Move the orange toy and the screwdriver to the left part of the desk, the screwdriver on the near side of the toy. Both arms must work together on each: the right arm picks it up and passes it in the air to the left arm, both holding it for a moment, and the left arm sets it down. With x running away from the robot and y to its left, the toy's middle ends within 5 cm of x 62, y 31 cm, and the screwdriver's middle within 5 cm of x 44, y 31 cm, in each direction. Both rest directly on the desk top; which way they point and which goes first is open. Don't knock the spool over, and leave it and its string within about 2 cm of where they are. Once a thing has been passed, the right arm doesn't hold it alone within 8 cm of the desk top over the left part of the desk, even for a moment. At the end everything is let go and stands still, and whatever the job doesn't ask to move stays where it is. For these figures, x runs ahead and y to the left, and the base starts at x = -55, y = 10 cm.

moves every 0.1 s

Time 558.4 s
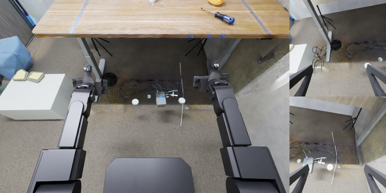C560 R572628350509551586599484499099e577607231 L433632348490554584599516502099e428607230

R500494500e500494500 L500494500e500494500 B500500499
R501485501e500486500 L501487500e501487500
R501478501e500480500 L501480500e501480500
R501473500e500474500 L500474500e500474500
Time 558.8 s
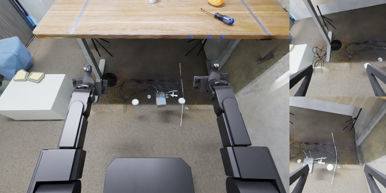C560 R575623351509551586599484499099e581602232 L436626348489554584599516502099e432602230

R501469500e500469500 L500470500e500469500
R501465500e500466500 L500466500e500466500
R501461501e500462500 L501461500e501462500
R501457501e500458500 L500457501e501458500
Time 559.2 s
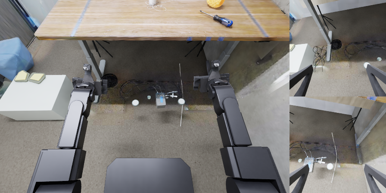C560 R575625350509552585599484499099e582605232 L437628348489555583599516502099e432605231

R501456502e500454500 L500456502e501454500
R502456502e499450500 L499457502e501450500
R502455502e498446500 L501456502e502446500
R502454503e497443499 L502455502e504443500
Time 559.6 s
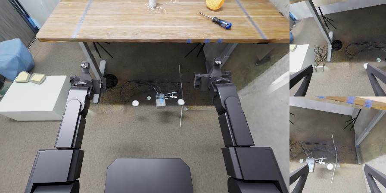C560 R576624352509552585599484499099e583607234 L436627350489555583599516503099e431608233

R502454503e496439499 L502455503e505439500
R502454504e494436499 L502456503e506436500
R502460504e493439499 L502462503e507439500
R502466505e492442499 L502469503e509443499
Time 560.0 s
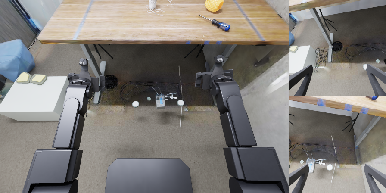C560 R575618347510552585599484499099e583604230 L436621346489554583599517502099e429604229

R502470503e491444498 L502473502e510444498
R502474503e491447498 L501477501e510447498
R502477503e492450498 L501480501e509450498
R502480502e492453498 L501484500e508453498
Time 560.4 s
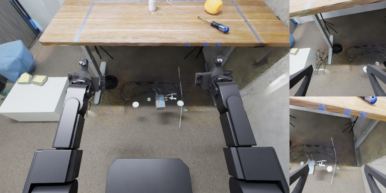C561 R577621351508551586599484500099e586606234 L438623349489552585599517503099e432607231

R502480501e493456498 L500487499e508456499
R502481501e493459498 L501487499e508459499
R502482501e493462498 L502486500e508462499
R501482500e493465498 L501485500e507464499
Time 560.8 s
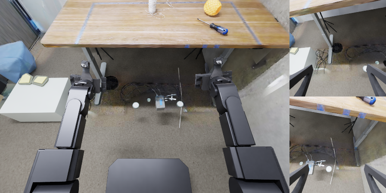C560 R575625352510551586599483499099e581608234 L435628351490553584599517501099e429608234

R499482500e494467499 L500484499e506467499
R499483500e495470499 L498483500e504470499
R500484500e496473499 L499483500e503472499
R500484499e497475499 L500484500e503475499
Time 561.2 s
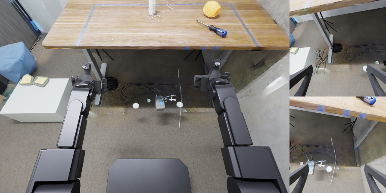C560 R574622353510551586599484498099e579603234 L434626352490553584599517501099e429603234

R500484499e499478499 L500483500e502478500
R500484500e499481499 L500484500e501481500
R500486500e499483500 L500485500e500483500
R500489500e499487499 L500488500e500486500
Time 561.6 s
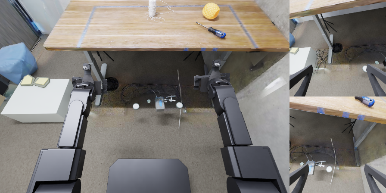C560 R576626353509551586599484499099e582606234 L437630350489554584599516503099e432607233

R500492500e499490499 L500491500e500489500
R500494500 L500494500
R500497500 L500496501
L500497501
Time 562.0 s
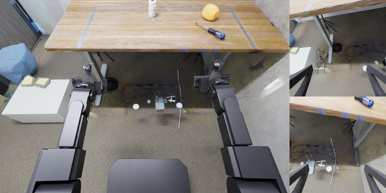C560 R578626352509551585599484499099e584605233 L438629349489554583599516503099e434606231

R500498500 L500497501
R500498500 L500497501
R500498501 L500497501
R500498500 L500498500
L500498500
hold
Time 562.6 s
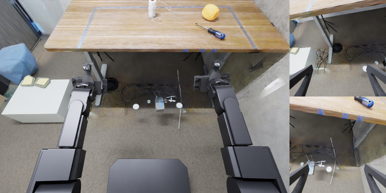C560 R578625352509551586599484499099e584605233 L438629349489554584599516503099e434606231

R501496501500498500500 L502495498500502500500
R503492503499496501500 L503492497500503499500
R509484506498493501500 L504480494501507498500
R518474510499491500500 L504470492502510498500
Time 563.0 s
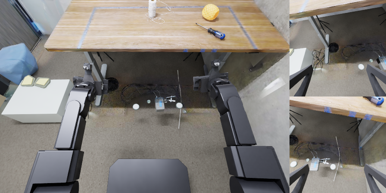C560 R576625351499555584599488509099e588604235 L441626347497555583599513495099e431605230

R527460517499488500500 L504457489504513499500
R528454520498485501500 L507450487504515498500
R532450522498483501500 L508440483505518497500
R535453522496482501500 L509433482505521496500
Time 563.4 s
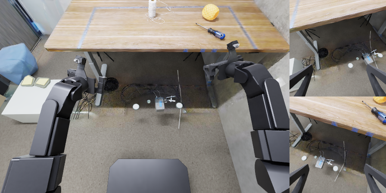C560 R582608357474558578593494535099e603595244 L447610341523553582595505470099e421601227

R535461520495485500500 L508431481506521497500
R533467518495487501500 L509432482506521497500
R524476513496490501500 L509439485505518497500
R521485511495493500500 L507445489506515499500
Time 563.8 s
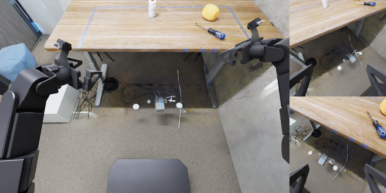C560 R591595362459560568585498553099e615582254 L453588333549548573583499444099e408594229

R513491506496495501500 L506457491505512499500
R512495506498498500500 L505465492504510499500
R508498503 L503475495503507500500
R507500502 L501482498503504501500
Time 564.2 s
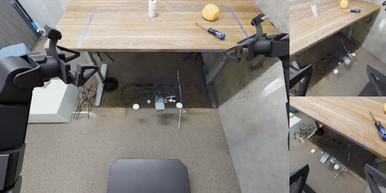C560 R593594364455561565583500556099e618579258 L455578330559545567575499434099e403590232

R505498502 L501489499
R505497501 L501493499
R505497502 L500494499
R505497502 L500494499
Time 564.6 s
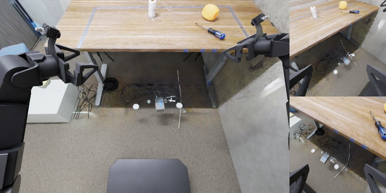C560 R593593364456562565583500556099e618578258 L455577330560544567575499434099e402589232

R505497501 L500494499
R503499500 L500494499
L500495500
L500496500
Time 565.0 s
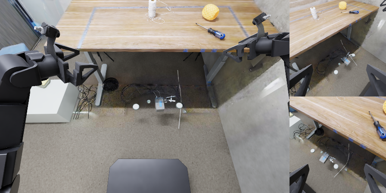C560 R594593364456562565583500556099e618578258 L455576330560544567574500433099e402589232

L500497500
hold
hold
B505499500
B509497500
